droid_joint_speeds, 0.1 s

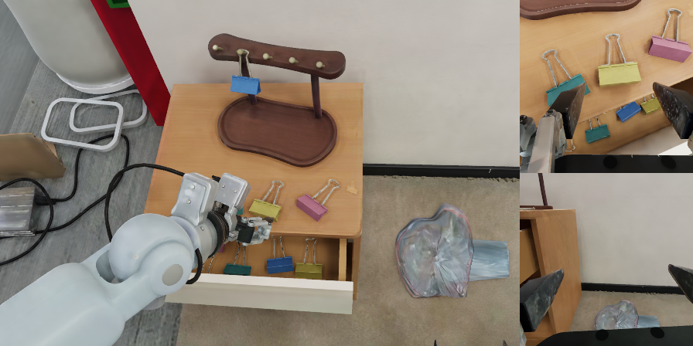R joints -88 87 32 116 0 -1 -1, 494 -234 398, 100 -1 -3, -1 -100 6, 101. L joints -43 -49 81 -88 -121 39 -25, 676 109 497, 56 -26 -79, -42 -91 1, 67. Camera 301 -27 1285, 49 14 -86, 5 -99 -13

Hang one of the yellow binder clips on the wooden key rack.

[0.00, 0.00, 0.00, 0.00, 0.00, 0.00, 0.00, 0.00, 0.01, -0.06, 0.00, -0.02, -0.21, -0.10, -0.26, 0.33]
